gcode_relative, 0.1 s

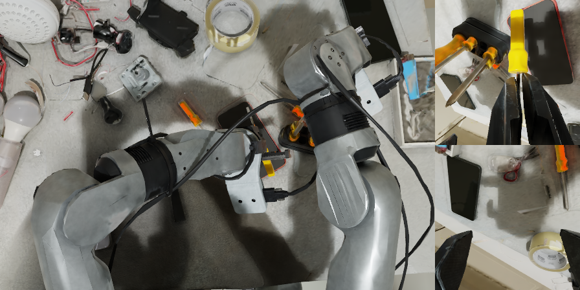R 400 -161 173, 30 -17 -94, -48 82 -30, 74. L 279 -61 121, 20 -36 -91, -5 93 -37, 3. Camera 153 5 832, 18 0 -98, 1 -100 0

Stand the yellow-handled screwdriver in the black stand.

T1 G91 G1 X0.0 Y0.0 Z0.0 A0.0 B0.0 C0.0 S73.9
T2 G91 G1 X1.0 Y-4.0 Z3.7 A0.1 B-4.4 C-0.7 S0.0
